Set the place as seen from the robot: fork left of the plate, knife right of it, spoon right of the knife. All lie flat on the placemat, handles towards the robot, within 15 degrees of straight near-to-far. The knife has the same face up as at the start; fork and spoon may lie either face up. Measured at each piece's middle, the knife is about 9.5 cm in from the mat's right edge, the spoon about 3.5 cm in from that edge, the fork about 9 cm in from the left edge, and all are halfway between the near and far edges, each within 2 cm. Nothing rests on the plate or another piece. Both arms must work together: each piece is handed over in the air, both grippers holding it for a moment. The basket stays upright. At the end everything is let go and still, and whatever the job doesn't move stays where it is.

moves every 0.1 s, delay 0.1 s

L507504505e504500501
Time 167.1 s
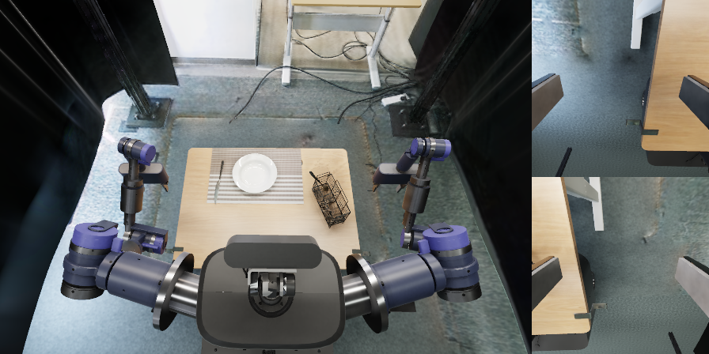C563 R630791381502600498600498496089e636775324 L391792383499600497600501500089e386777328

R502498500 L527513519501501499500e515500504
R502498500 L551524535502502499500e527500507
L572531544504504499500e536498509
L584534545505505499500e542497509
L588533540506505499500e543495509
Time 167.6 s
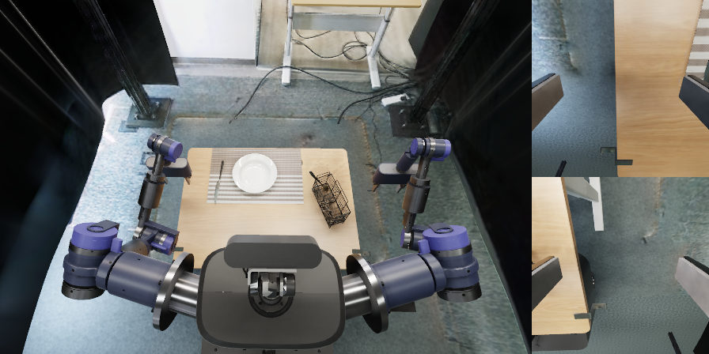C563 R630791381502600498600498496089e636775324 L419805401500600502600500495089e397776331

L583528533506506500500e540494507
L567520523505505500500e533494506
L542511513504503500500e520496503
L516504504e507498501
L503500501
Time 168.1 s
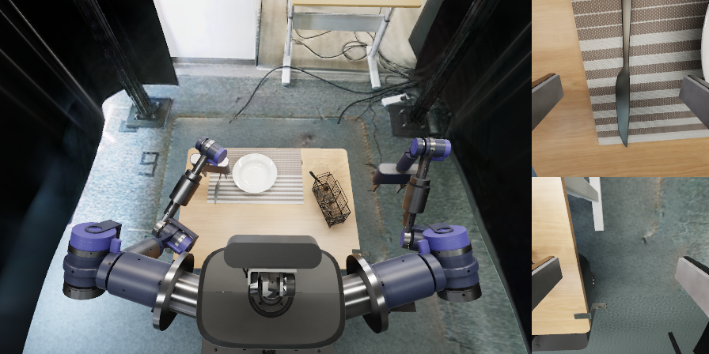C563 R630791381502600498600498496089e636775324 L449815411501599511599500488089e412774333

hold
hold
hold
L500502500500500500460
L500505501500500500460
L501508501499500500463
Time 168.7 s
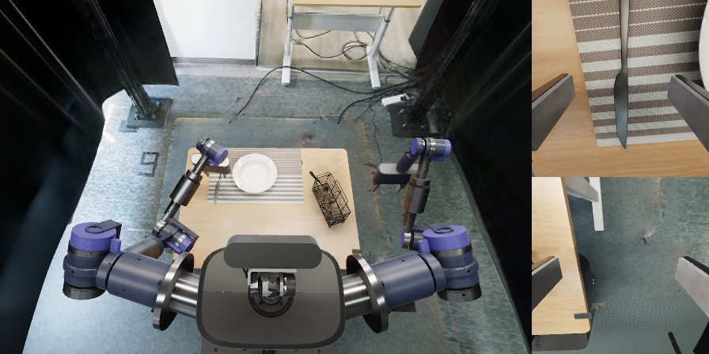C563 R630791381502600498600498496089e636775324 L449815411501599511599500488054e412774333

L501510501499500500480
L501509501500501499493e490501501
L501508501e489501501
L499508501
L500507500
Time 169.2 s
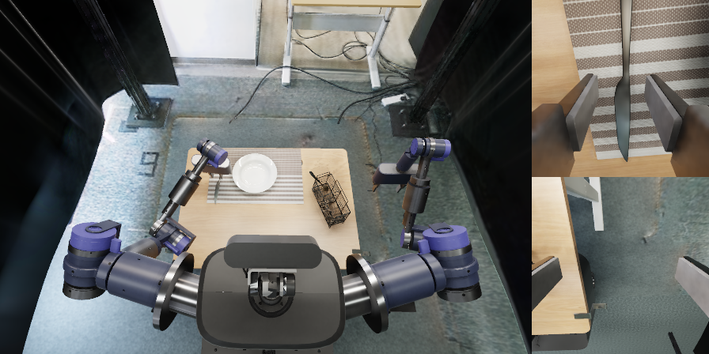C563 R630791381502600498600498496089e636775324 L449820413501599511599500487035e410774333

L500506500
L500506500
L500505500
L500505500e494499502
L501504501e493499503
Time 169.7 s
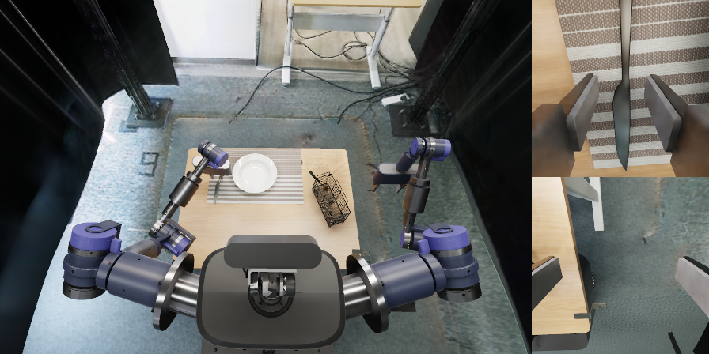C563 R630791381502600498600498496089e636775324 L449823413501599511599500487035e409774333

L500504501
L500503500
L500503500
L500503500
L500502500
